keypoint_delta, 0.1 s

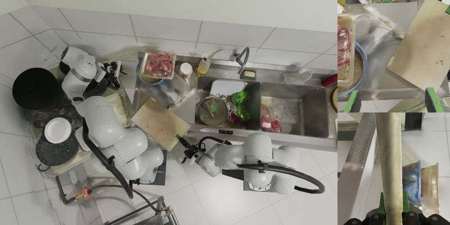R 61 1414 148, -70 20 68, -15 -98 13, 20. L -245 1098 429, 62 78 -7, -10 -1 -99, 80. Camera 1473, 0 98 22, 100 0 0

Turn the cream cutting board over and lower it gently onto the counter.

R490410517506514494508554492 L500500500500500495501500504
